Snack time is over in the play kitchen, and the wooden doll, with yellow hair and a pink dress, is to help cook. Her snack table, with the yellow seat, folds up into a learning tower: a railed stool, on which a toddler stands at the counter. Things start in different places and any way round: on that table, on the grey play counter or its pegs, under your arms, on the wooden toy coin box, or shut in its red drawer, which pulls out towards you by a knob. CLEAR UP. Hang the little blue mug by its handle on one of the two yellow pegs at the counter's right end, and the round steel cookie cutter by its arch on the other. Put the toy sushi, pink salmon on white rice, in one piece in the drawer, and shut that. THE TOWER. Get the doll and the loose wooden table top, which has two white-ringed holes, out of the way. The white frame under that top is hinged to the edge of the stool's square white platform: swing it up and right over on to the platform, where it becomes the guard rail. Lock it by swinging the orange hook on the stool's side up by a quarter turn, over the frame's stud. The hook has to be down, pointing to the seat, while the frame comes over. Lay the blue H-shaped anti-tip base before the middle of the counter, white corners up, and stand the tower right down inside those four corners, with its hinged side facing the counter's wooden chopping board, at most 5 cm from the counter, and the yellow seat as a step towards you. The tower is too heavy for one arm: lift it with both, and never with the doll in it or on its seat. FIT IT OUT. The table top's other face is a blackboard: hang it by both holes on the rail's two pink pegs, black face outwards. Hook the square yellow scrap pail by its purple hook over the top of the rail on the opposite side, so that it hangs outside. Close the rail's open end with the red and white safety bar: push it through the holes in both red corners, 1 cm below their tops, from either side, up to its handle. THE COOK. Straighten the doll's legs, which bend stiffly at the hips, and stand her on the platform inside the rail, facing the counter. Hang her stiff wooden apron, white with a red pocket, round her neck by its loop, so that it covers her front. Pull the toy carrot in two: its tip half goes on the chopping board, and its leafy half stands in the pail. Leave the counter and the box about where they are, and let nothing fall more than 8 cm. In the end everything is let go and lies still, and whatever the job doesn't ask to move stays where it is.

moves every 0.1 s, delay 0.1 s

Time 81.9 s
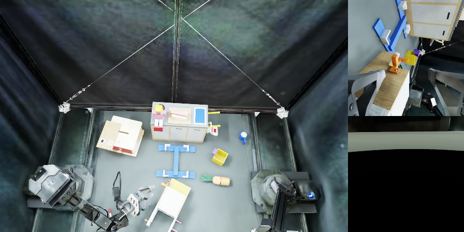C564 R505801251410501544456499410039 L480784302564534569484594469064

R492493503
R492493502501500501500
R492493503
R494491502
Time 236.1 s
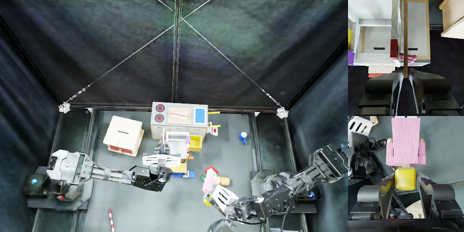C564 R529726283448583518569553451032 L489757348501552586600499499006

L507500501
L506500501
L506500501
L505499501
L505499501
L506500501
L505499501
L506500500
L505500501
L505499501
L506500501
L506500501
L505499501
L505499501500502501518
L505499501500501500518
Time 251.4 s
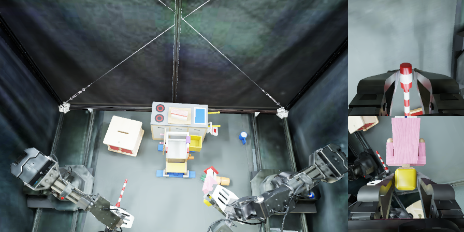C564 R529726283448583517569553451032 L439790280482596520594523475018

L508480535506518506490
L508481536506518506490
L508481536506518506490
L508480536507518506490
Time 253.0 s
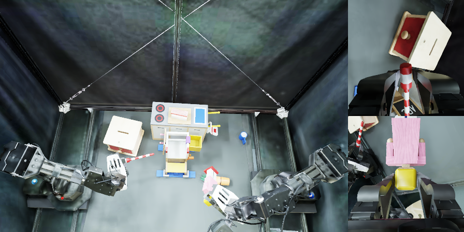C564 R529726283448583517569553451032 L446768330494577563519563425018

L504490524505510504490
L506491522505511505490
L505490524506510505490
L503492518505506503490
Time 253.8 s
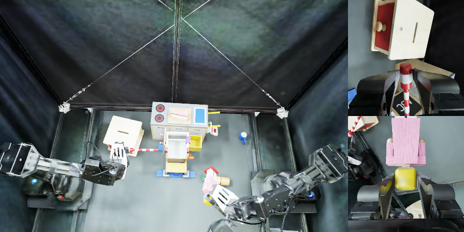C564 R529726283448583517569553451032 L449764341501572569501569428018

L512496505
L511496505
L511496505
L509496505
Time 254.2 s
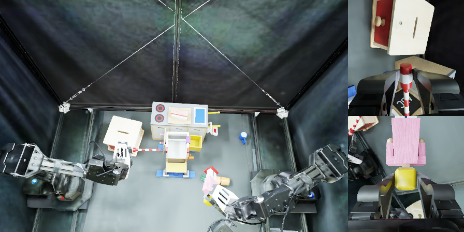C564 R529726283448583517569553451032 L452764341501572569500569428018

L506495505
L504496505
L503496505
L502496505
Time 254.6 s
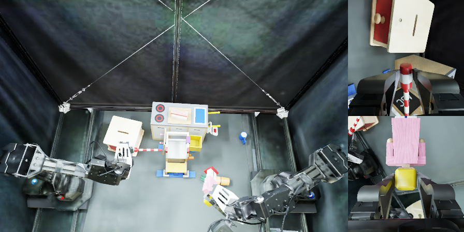C564 R529726283448583517569553451032 L454764341501572569500569428017

L502496505
L502496505
L503496505
L502496505
L502496505
L503495505
L502496505
L503496505
L502496505
L507494506502501501508
L511492507
L510493507
L510494506502501501500
L510495505
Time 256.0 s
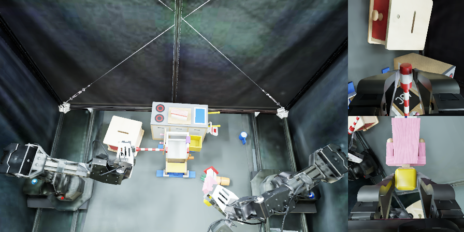C564 R529726283448583517569553451032 L456763341502572569499569428018

L510495505
L510496505
L511496505
L512495505
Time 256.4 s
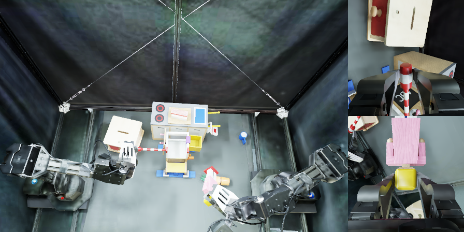C564 R529726283448583517569553451032 L458763341502572569498569428018

L509495505
L506495504
L504495505
L504495505
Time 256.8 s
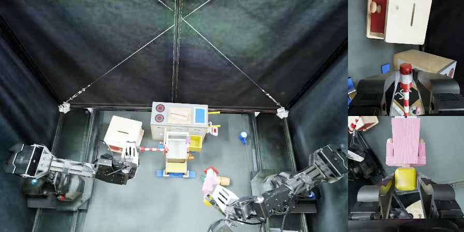C564 R529726283448583517569553451032 L460763341502572569498569428018

L503495505
L504495504
L503495505
L503495505
L503495504
L503495505
L503495504
L503495505
L503495505
L502496505
L503496504
L515496504501500501490
L527495504
L534496504
L536496504
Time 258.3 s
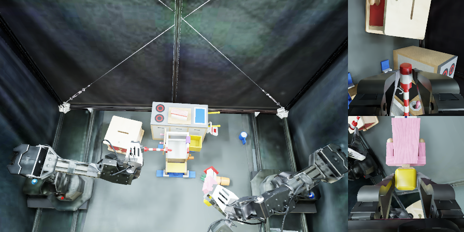C564 R529726283448583518569553451032 L464763341502572569498569428018

L533496504
L529495504
L524495504
L515495504
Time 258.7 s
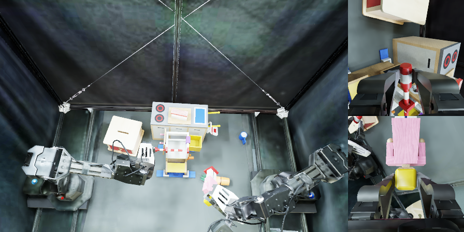C564 R529726283448583518569553451032 L477763341502572569498569428018

L512496505
L512495504
L512495504
L511495504
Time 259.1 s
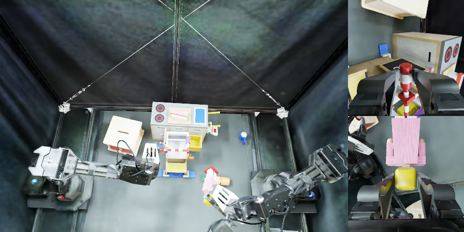C564 R529726283448583518569553451032 L481764341501572569498569428018

L510495504
L510496504
L510495504
L508496504
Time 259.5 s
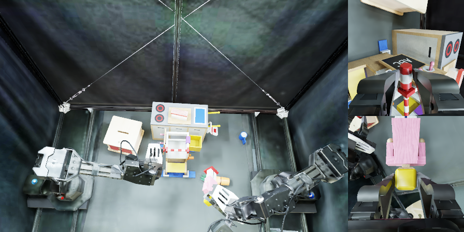C564 R529726283448583518569553451032 L484763341501572569498569428018

L504495504
L503495504
L502496505
L502496505
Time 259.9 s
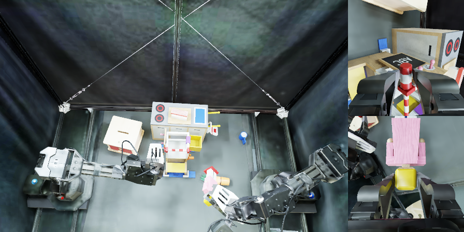C564 R529726283448583518569553451032 L485763341501572569498569428017

L502496505
L502496505
L502496505
L502496504
L501496503
L501496503
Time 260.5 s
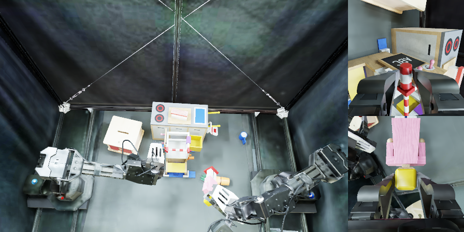C564 R529726283448583518569553451032 L485763341501572569497569428017

L501497503
L501497503
L501498503
L501497502
L500497502
L501497502
L501497502
L501497502
L500498502
L501497502
L501497502
L500498502
L501498502
L501497502
L500497502
L500497502
L500497502501500499518
L501497502501499499518
L501497502501500499513
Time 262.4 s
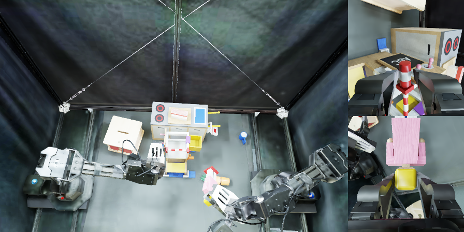C564 R529726283448583518569553451032 L485763342501572570497570428027

L500498501
L499499501
L499498501
L499498501
L499498501
L499498502
L499498501
L499498501
L499498501
L499499501
L499499501
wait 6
R497498509499507504490 L499489490
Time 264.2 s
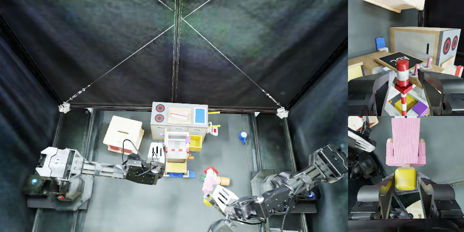C564 R529726283448583517569553451032 L486763342501571570497570429034

R494496517498514508490 L499479480
R492496522497518511490 L493477475499496497500
R492496525498519512490 L487480473499493494500
R492496527498519511490 L479490483498488490500
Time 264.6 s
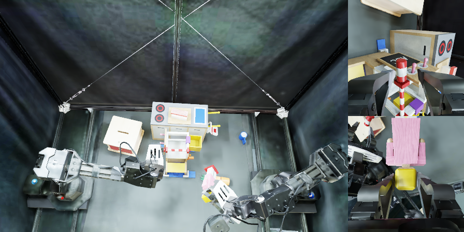C564 R527725287443579523555557439032 L483758338499571570502570429034

R492495527499519511490 L476498492498486489500
R492496527499519511490 L472510498497485489511
R492495527499519512490 L471518500497485490511
R492496527499519511490 L472522501497485490506
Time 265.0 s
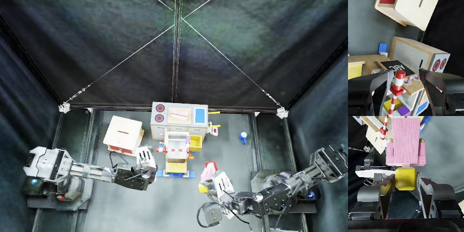C564 R524723295439571534530561427032 L474757336497573568526567430041

R491496527499520511490 L471523502497484490500
R491497528499520511490 L471524504497483490500
R491498528499520510490 L471524503497483490500
R492498528499519510490 L471524503497484490500
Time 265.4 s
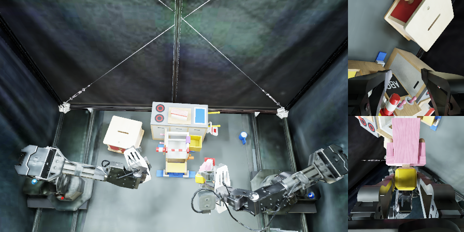C564 R521721302439564546503561421032 L464764337494576565549559436044

R492497527499520510490 L471524502497484490500
R492494527499520511490 L471524503497483490500
R492492528499520512490 L471525503497483490500
R491491528499520512490 L471525503497483490500
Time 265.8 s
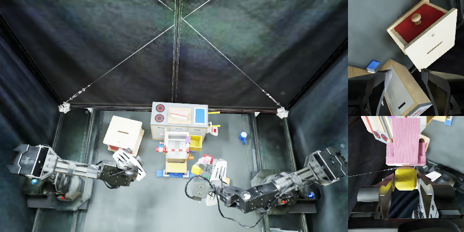C564 R519721310443558558477557421032 L454771338491578562570549448044

R492491528499520512490 L471526503497484490500
R492492527499520512490 L470526503497484490500
R492491527499520512490 L471526502497484490500
R493491528499520512490 L471529505497484490500
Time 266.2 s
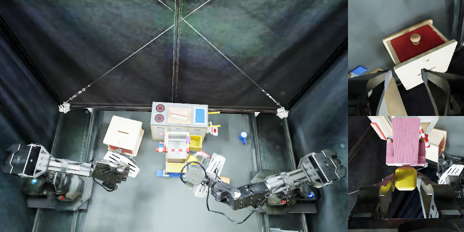C564 R516719318451553569452550428032 L444779340491581557586535463044

R493490528499520512490 L472532507497484491500
R493491529499521512490 L479536513497489495500
R493490528499520512490 L487538517498495499500
R494491528499520511490 L492527512
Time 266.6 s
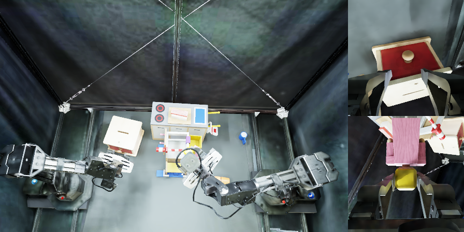C564 R513718324459550577433541438032 L437787342491584554594525477044

R495490528499521512490 L495516505
R495490528499521512490 L497509499
R495490527499520512490 L497507498
R495489528499520512490 L496507499
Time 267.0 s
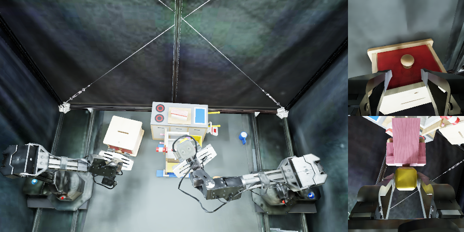C564 R509717333473548584414527457032 L436792346492584553595523478044

R496489528499521512490 L496507498
R496489528499521512490 L496508498
R497490528499521512490 L496507498
R497492528499521512490 L497507498
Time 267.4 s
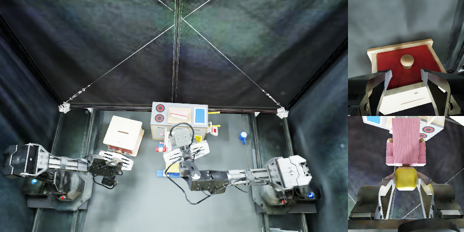C564 R507715339485548587404515476032 L436792346491584554595524478044

R497494526499519512490 L496507498
R500494520500514509490 L496507498
R503498513501508505490 L497507498
R504502508501504503490 L497506498
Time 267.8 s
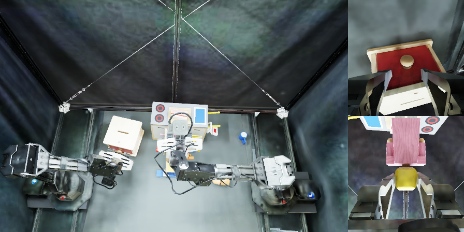C564 R504715347498549587400502497032 L436792346491584554595524478044

R504504505501503502490 L497506499
R504504506501503501490 L497507499
R505504506 L497507498
R504505506 L496506498
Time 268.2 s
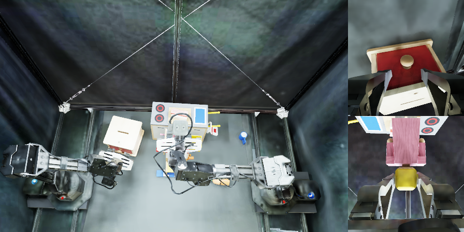C564 R504717347499549587400500499032 L436792346491584554595524478044

R504506505 L497506498
R505503505 L497506498
R505499505 L497507498
R506496506 L497507498
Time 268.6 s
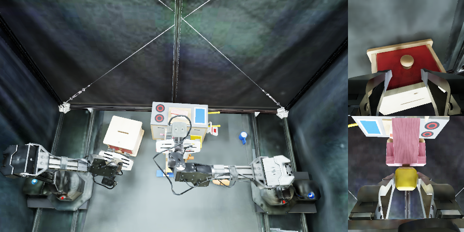C564 R503721347500549587400501499032 L436792346491584554595524478044

R506495505 L497506498
R506494505 L497506499
R506494505 L497507498
R506494505 L497507498
R506494505 L497507498
R506494505 L497506498
R506494505 L497506498
R506494506 L497505498
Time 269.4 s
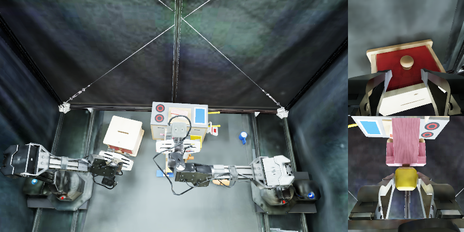C564 R503721347500549587400501499032 L435793346491584553595524478044

R505494505 L498505498
R504493504 L497505499
R504494502 L498504498
R504494502 L497504498
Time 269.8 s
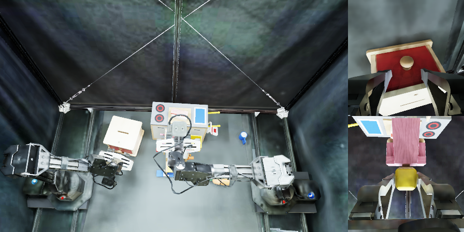C564 R504721348501549587400501500032 L435793346491584553595524478044

R504494502 L497504498
R504494502 L498505498
R504494502 L498504498
R504494502 L498504498
R503493502 L498504498
R503493502 L498504498
R503493502 L498504498
R503493502 L498504498
R503493502 L497505499
R503493502 L498504498
R504501502 L498504498
R504509502 L498504498
R503514502 L498504498
R503516501 L498504498
R503517502 L498504498
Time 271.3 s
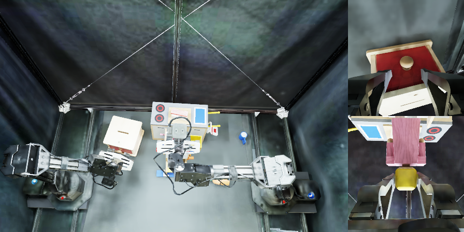C564 R504726348501548588400501500032 L435793346490584553595524478044

R503518501 L498504498
R503517501 L498504498
R503517501 L499504499
R503517502 L499503499
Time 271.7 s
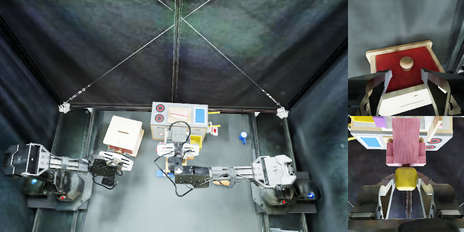C564 R504734348501548588400501500032 L435793346490584553594525478044

R503517501 L498503499
R503509501 L499503499
R503508501 L499503499
R503508501 L499502499
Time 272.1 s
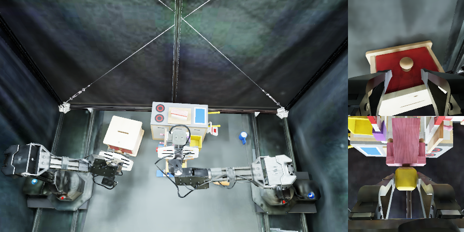C564 R504741348500548588400501500032 L435793346490584553594525478044

R502509501 L498502499
R502505501 L499502499
R502504501 L499502499
R502506502 L499502499
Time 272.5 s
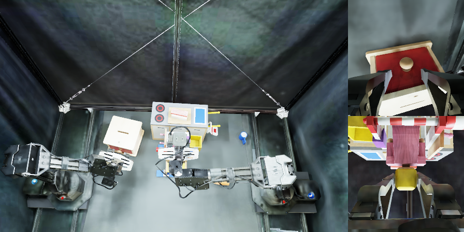C564 R505744348500548588400500500032 L435793346490584553594525478044

R502507501 L499503499
R501508501 L499502499
R501507501 L499502499
R501506501 L499502499
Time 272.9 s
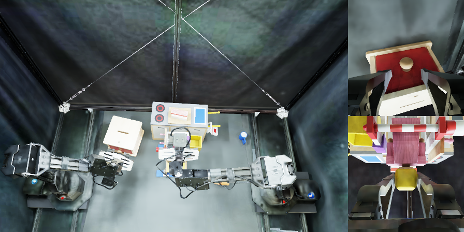C564 R505746348500549587400499500032 L435793346490584553594525478044

R501504501 L499503499
R501503502 L499503499
L498502499
hold
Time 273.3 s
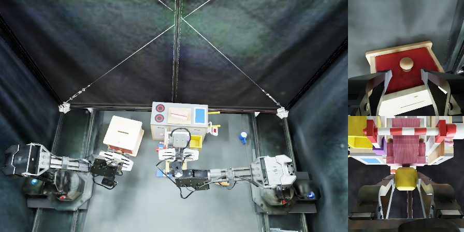C564 R505747348500549587400499500032 L435793346490584553594525478044

R501500502
L499502499
L499502499
hold
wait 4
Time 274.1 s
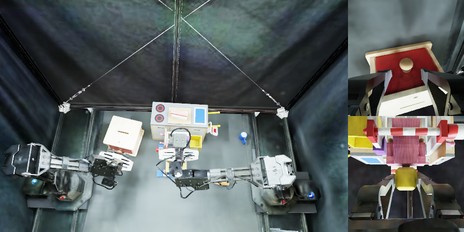C564 R505747349500548588400500500032 L435794346490584553594525479044

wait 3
R500502500
R500505500
R500503500
R499502499
hold
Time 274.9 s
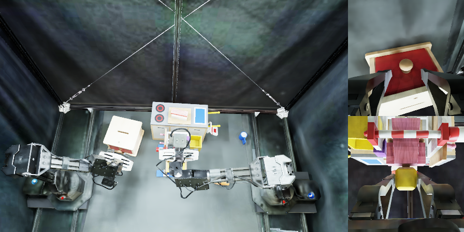C564 R505748349501548588400500501032 L435794346489584553594525479044

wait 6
R500500500500500501517
R500501500500500500517
R500499500500500500515
hold
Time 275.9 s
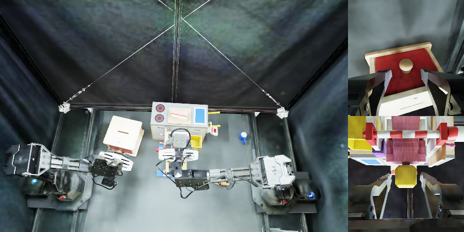C564 R505748349500548588400499501046 L435794346489584553594526479044

hold
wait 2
R501493487
R501486474
R501472471498501503500
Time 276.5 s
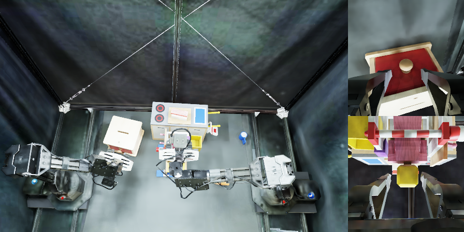C564 R506748348502547588400500502047 L435794346489584553594526479044

R503461474496503505500
R509446489493507509500
R514436501490511512500
R517444508489513514517
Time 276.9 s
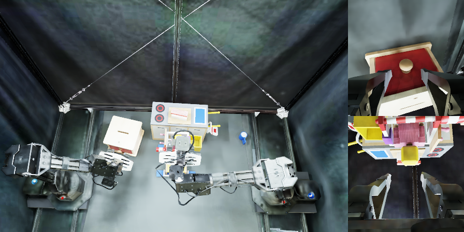C564 R507735341504552585400495508047 L435794346489584553594526479044

R519456513488514514517
R520473513488514514510
R519484511488514514500
R518494510488514515500
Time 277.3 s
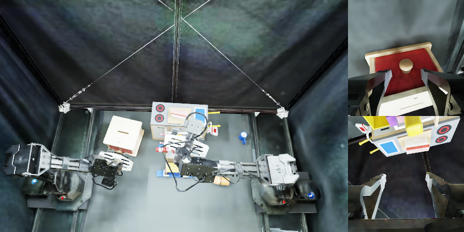C564 R513723345510564576405483527064 L435794346489584553594526479044

R518500511488514514500
R518506511488514514500
R518512510488514514500
R518516511488514513500
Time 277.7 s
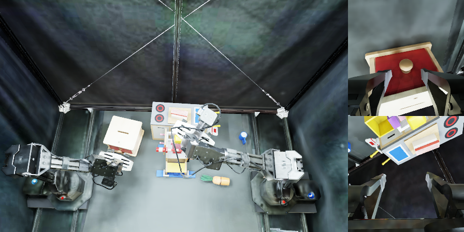C564 R518723349511575566414474544064 L435794346489584553594526479044

R517518510488513513500
R517518510488513513500
R516518510488513513500
R516519510487514513500
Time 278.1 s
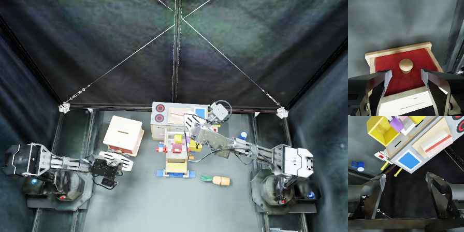C564 R525730354509586551431469565064 L435794346489584553594526479044

R517520510487514513500
R516519510488514513500
R516520509488513513500
R515520508488513513500
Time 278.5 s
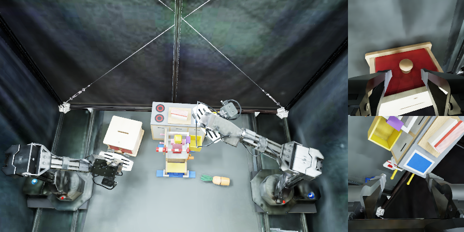C564 R531736358504592539447469579064 L435794346489584553594526479044

R515520509487514514500
R515520510487514514500
R515520510488514514500
R515520510488514513500
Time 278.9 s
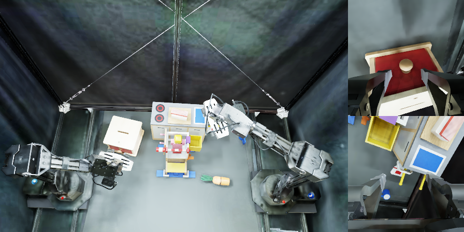C564 R536742362494597525466474590064 L435794346489584553594526479044

R514520510488514513500
R514520509487515513500
R513520509487515514500
R512522509488514514500
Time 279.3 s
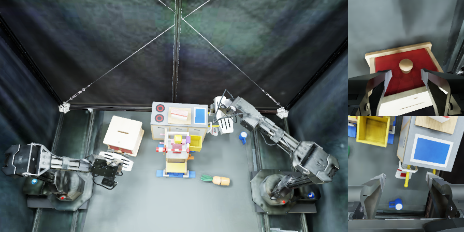C564 R543750367482598512488485598064 L435794346489584553594526479044

R509523508489512512500
R505519506492508509500
R499517502495504506500
R495517499497502503500
